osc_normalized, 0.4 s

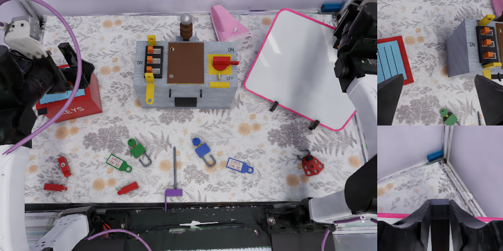R 504 -425 284, 86 -45 -25, -46 -89 4, 24. L 361 290 318, 86 -21 -47, -9 -96 26, 88. Camera 22 27 893, 31 -1 -95, -3 -100 0

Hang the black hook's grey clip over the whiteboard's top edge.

[0.032, -0.014, -0.057, 0.004, 0.005, 0.006, 0.71, 0.000, 0.000, 0.000, 0.000, 0.000, 0.000, -0.99]
